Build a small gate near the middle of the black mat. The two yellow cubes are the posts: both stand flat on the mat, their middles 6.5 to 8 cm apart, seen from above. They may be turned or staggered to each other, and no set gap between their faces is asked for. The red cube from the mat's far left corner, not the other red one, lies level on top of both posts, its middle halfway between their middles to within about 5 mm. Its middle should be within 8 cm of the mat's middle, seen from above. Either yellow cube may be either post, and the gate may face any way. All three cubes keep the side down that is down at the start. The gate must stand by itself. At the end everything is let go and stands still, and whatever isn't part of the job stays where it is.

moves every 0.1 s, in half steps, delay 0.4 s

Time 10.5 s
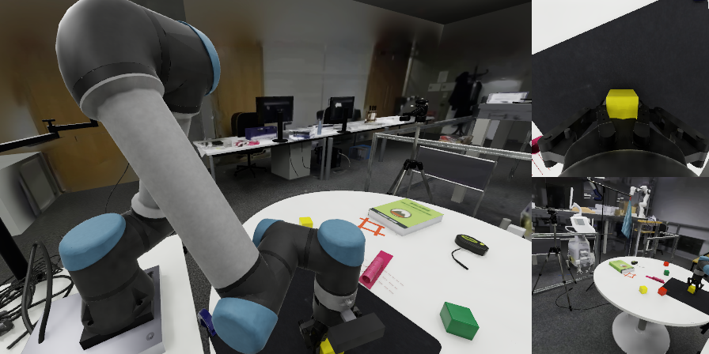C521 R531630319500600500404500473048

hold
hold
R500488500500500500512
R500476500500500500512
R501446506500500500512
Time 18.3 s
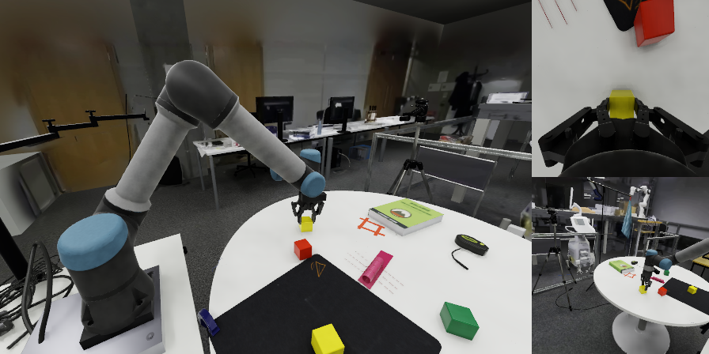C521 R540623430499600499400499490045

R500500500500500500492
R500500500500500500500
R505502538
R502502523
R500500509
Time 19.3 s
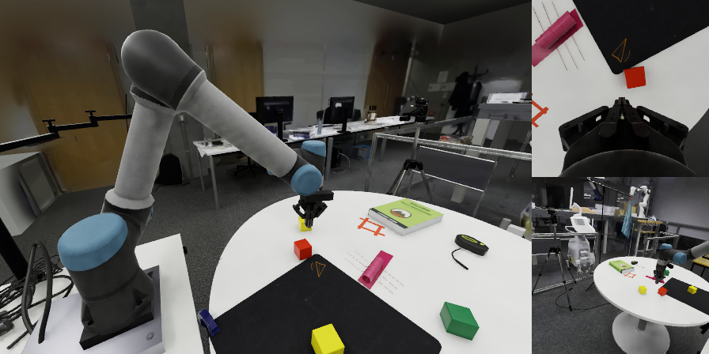C521 R537612407499600500401499486001

R501500557499500498540
R504500585499500498540
R504502614500500500540
R506504635500500500540
R504514632500502500540
R504524623500502500540
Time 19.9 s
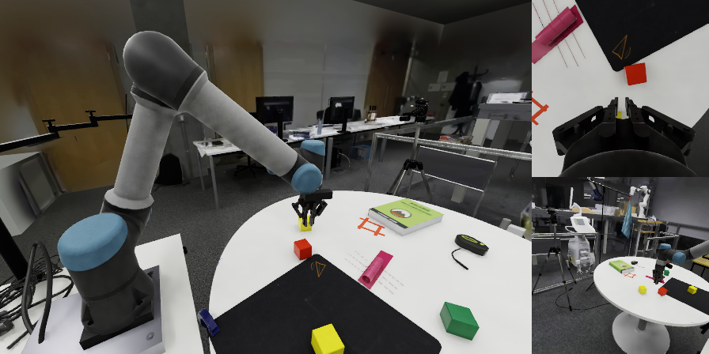C521 R537611410500600500401500486023

R502530590500502500530
R501534562500500500516
R500526536
R501518520
R503510510
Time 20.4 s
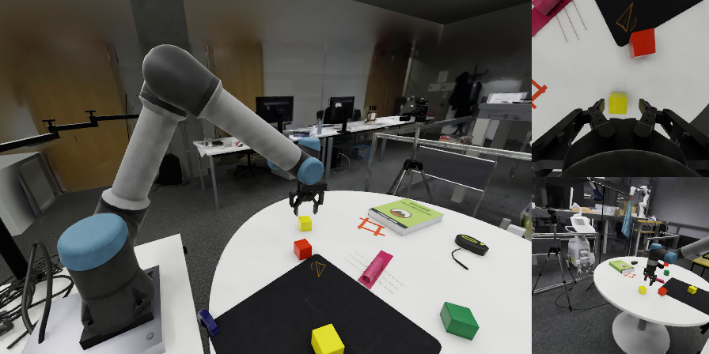C521 R538613428500600500401500487075

R502504504
hold
hold
hold
R503510501500502500500
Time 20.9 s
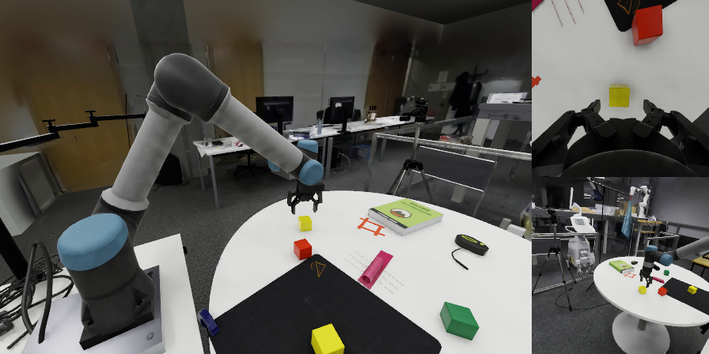C521 R538616434500600500401500487085

R505518502500506500500
R507542501500508500500
R510564502500508500500
R509576500500506500500
R506582499
R504572498
R501558497
R498540496
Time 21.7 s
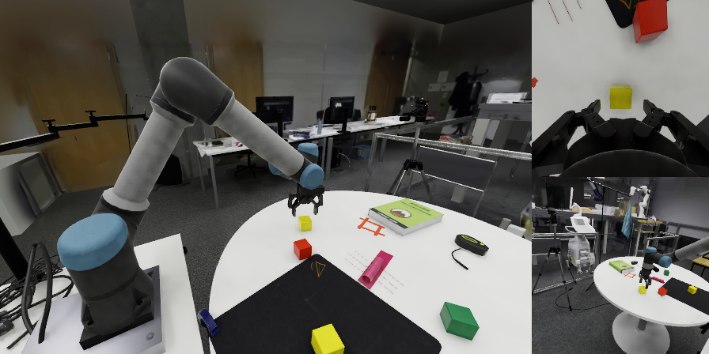C521 R539621435500600500401500489085

R498526496
R497516495
R497508495
R497506495
R497504495
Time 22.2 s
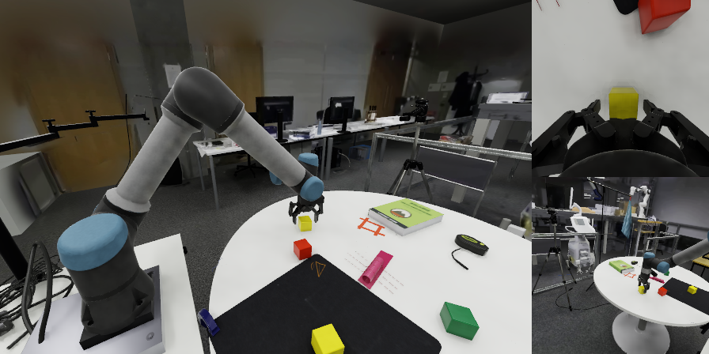C521 R540630435500600500400500490085

R498504496
hold
hold
hold
hold
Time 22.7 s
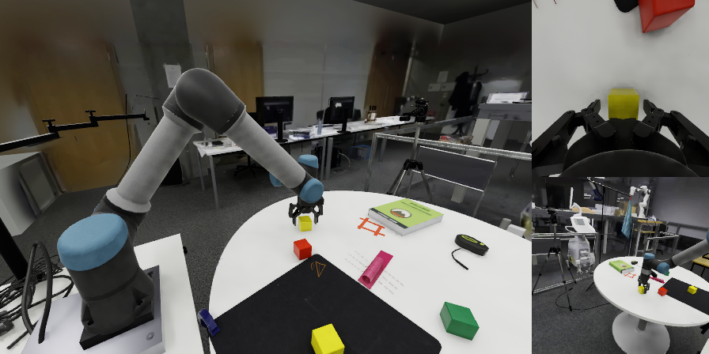C521 R540631435500600500400500490085

hold
R500498500500500500460
R500498500500500500460
R500498500500500500460
hold
R500498500500500500460
R500498500500500500460
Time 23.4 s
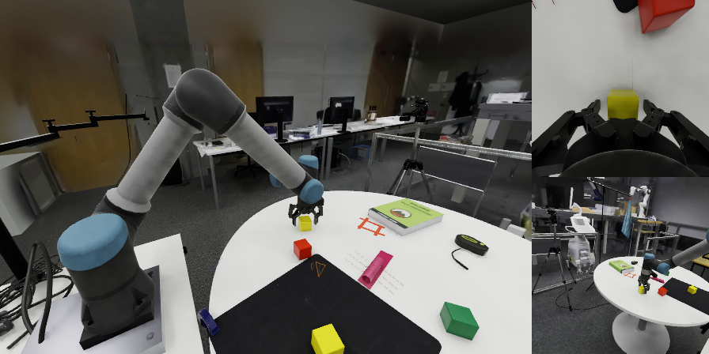C521 R539632434500600500400500490085

R500484500500500500460
R500472500500500500460
R499438489500500500460
R498406479
R494384438501496497490
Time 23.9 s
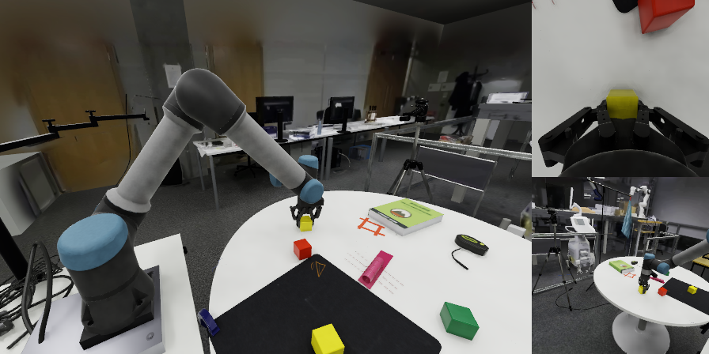C521 R539632434500600500400499490046

R489372401501494497490
R481392356501492497490
R476416323502490499490
R472444300502490499490
R469466286502490499490
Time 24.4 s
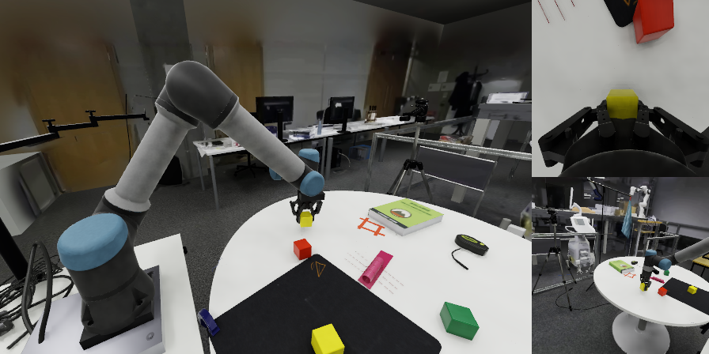C521 R539623431499600499400499490046

R468480280502490499490
R467488278499490498490
R467492276499490498490
R468494275499490498490
R468496275499490498490
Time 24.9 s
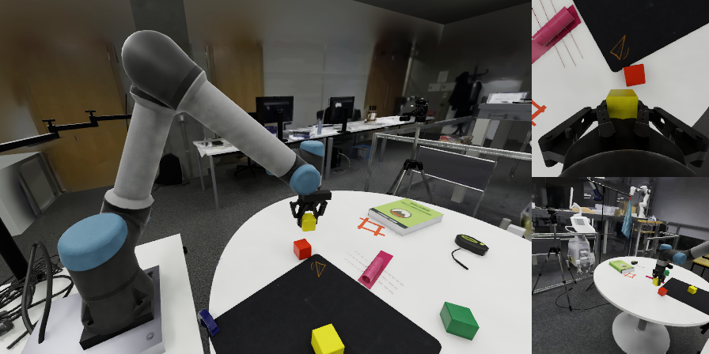C521 R536612408499600500401499486046

R468496275499490498490
R470500288499490498490
R472506300499490498490
R475514330499490498490
R478522355499490498490
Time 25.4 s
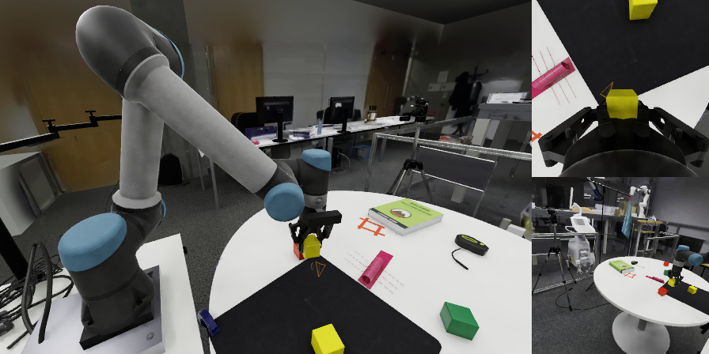C521 R531611375499600500402499481046

R484528394499490498490
R489530427499492498490
R494524456499494498490
R498518477
R498510487
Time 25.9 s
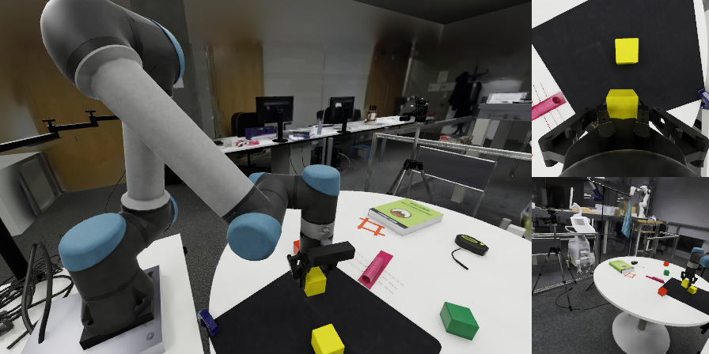C521 R527613343499600500403499476046

R499506494
R499504498
R499502498
hold
hold
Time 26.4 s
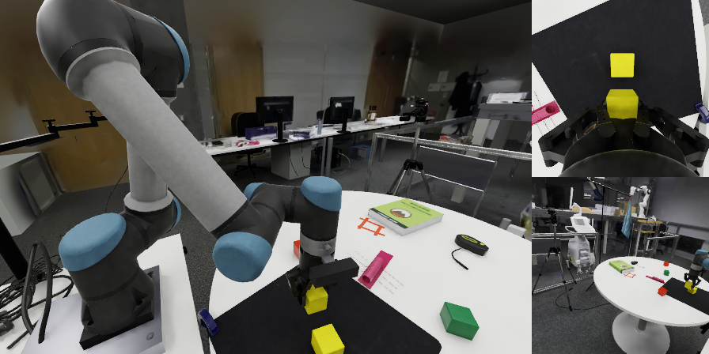C521 R526616336500600500404500473046

hold
R502510499
R502518499
R501540497
R501558497
R499564498
R500564500
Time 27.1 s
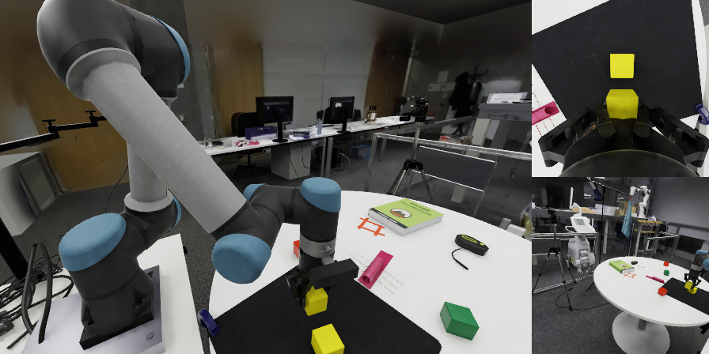C521 R526617336500600499404500473046

R500556500
R500546500
R500536500
R500528500
R500518500
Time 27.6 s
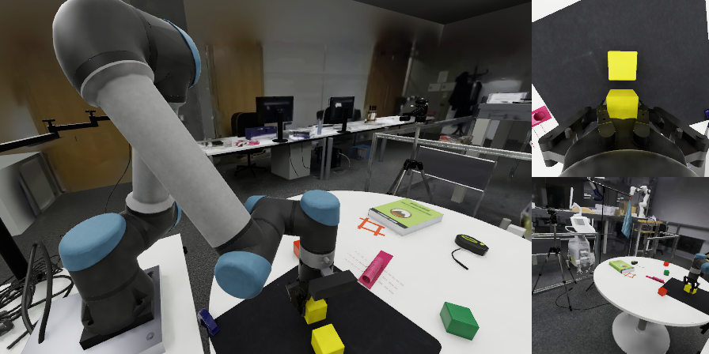C521 R526624336500600499404500473046

R500512500
R500506500
R500504500
R500502500501500502528
R500502500501500502528
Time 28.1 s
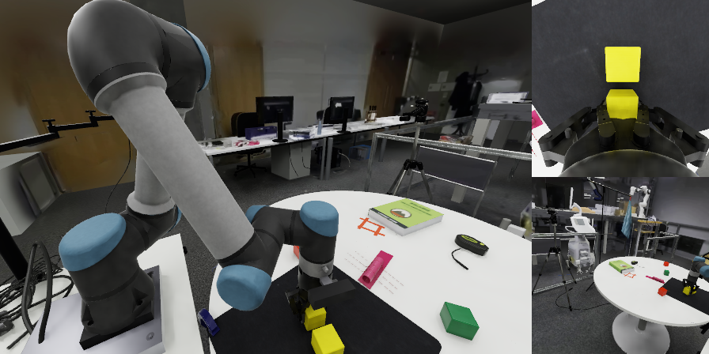C521 R526630336500600499404500473046

R500502500500500500528
R503500501500500500528
R503500501500500500521
R503498501502500499507
hold
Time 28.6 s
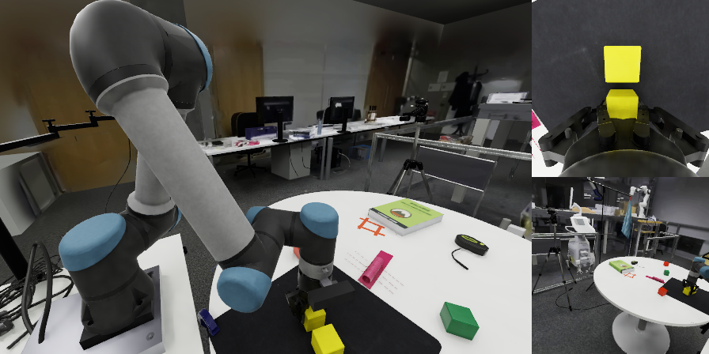C521 R525631336500600500404500473049

hold
hold
hold
hold
R500488500500500500511
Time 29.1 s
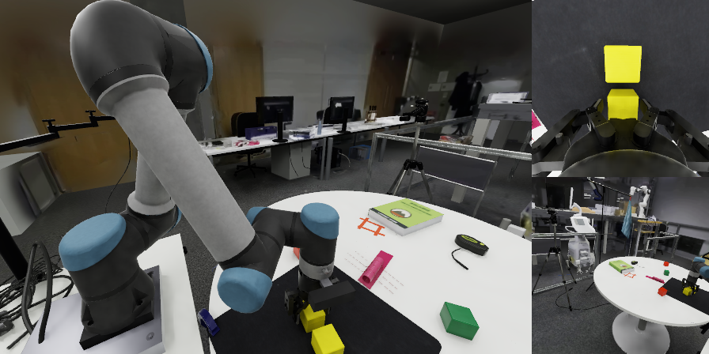C521 R526631336500600500404500473074

R500478500498500501511
R500450504498500501511
R501424511497500499511
R502396541
R503376570
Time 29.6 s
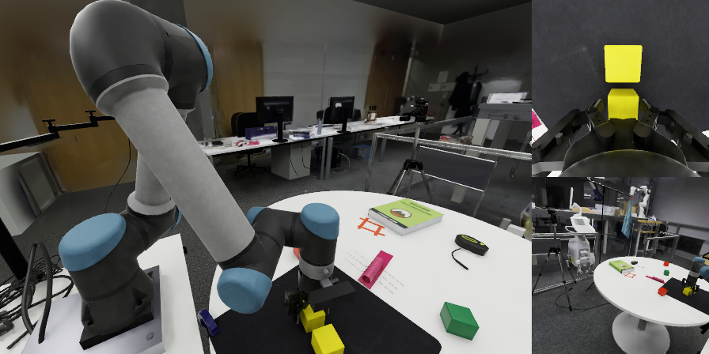C521 R526630336500600501404500473074

R504386614500498500500
R505404647
R507434674500496500500
R507458692
R506478700499494498500
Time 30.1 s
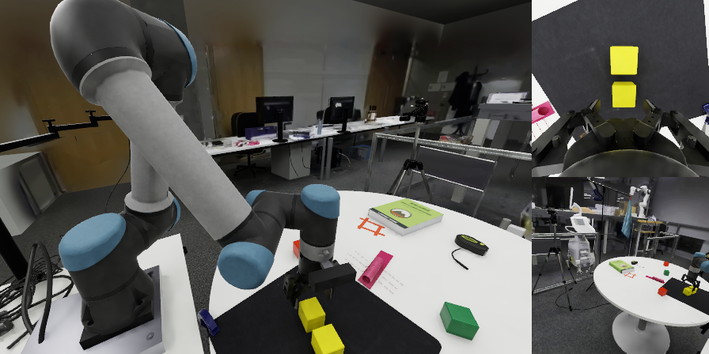C521 R526619340500600500404500473085

R506490704
R506504691
R504516676500496500500
R502530646
R501542617500494500500
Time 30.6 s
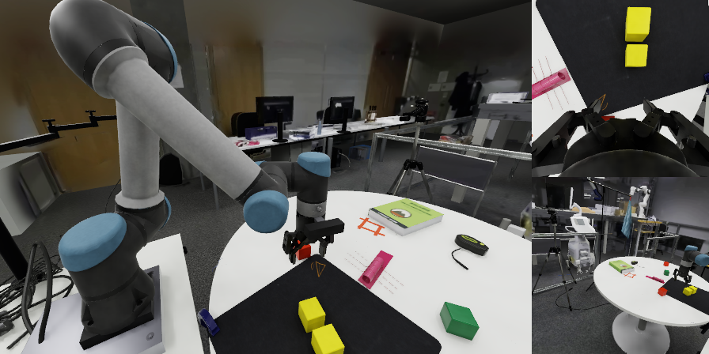C521 R527609365500600500404500471085

R500544582
R499544554
R500532531
R500522518
R500514509
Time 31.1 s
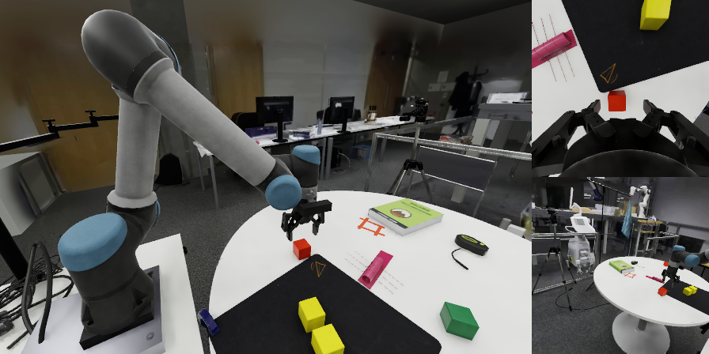C521 R528612389500600500405500469085

R501508506
R500506504
R499504503
hold
hold
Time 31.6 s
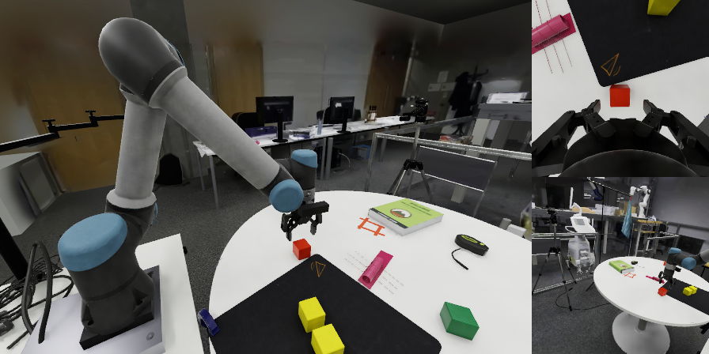C521 R528616394500600500405500468085

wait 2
R502508499
R504518500
R504542500
R505564502500502500500
R504576500
R503582501
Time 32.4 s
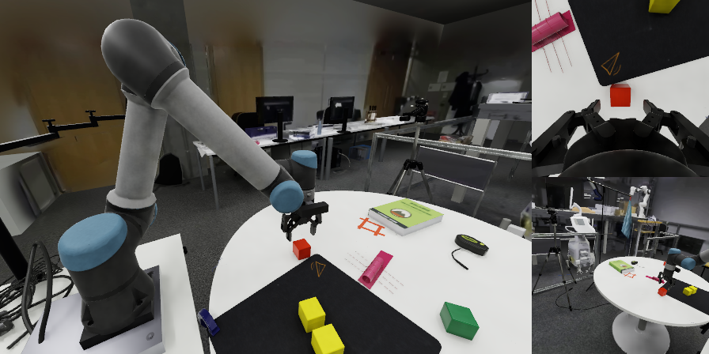C521 R528617395500600500405500467085

R500570500
R500558500
R497540499
R497524499
R497514499
